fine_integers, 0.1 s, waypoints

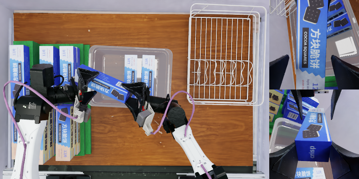R 428 48 212, 16 98 11, 78 -19 59, 53. L 457 147 219, 11 -89 -45, -78 20 -60, 84. Camera 452 8 971, -2 0 -100, 2 -100 0
42849,4834,21212,-9290,-15306,-18443,5335,45703,14698,21877,11178,-21273,13847,8428

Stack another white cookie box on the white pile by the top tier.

42587,4814,21764,-8987,-15316,-18594,1459,43784,15159,24724,12273,-22144,13640,8464
